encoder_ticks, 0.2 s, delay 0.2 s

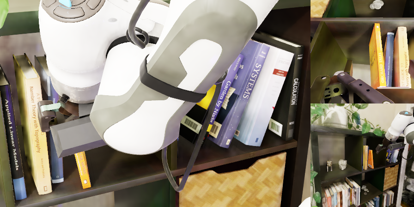R joints -26 -24 45 -148 -39 163 62, 519 147 195, 65 -22 -73, 16 98 -15, 87. Camera -198 371 532, 83 -41 -37, -44 -90 0
1757,1780,2556,360,1601,3902,2753,87

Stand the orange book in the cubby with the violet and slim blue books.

1638,1773,2684,391,1508,3923,2886,87
